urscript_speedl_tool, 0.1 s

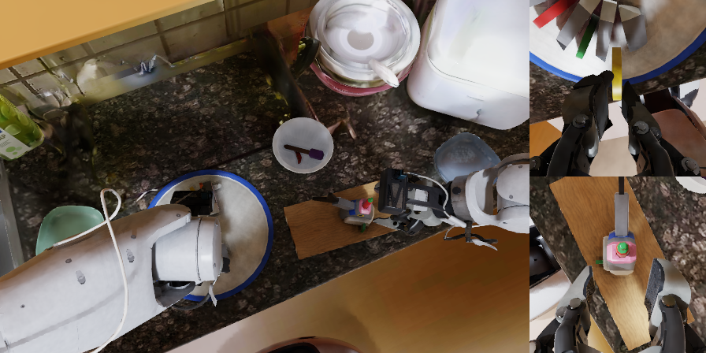R 215 724 192, -65 75 12, 17 0 99, 52. L -102 729 78, 1 100 1, 100 -1 2, 7. Camera 812, 0 94 33, 100 0 0

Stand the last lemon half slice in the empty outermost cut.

speedl(in_tool([-0.004, 0.004, 0.017, 0.00, 0.00, 0.00]), a=5) # right
rq_move(146) # right
speedl(in_tool([-0.004, -0.004, 0.007, 0.03, 0.00, 0.00]), a=5) # left
rq_move(255) # left
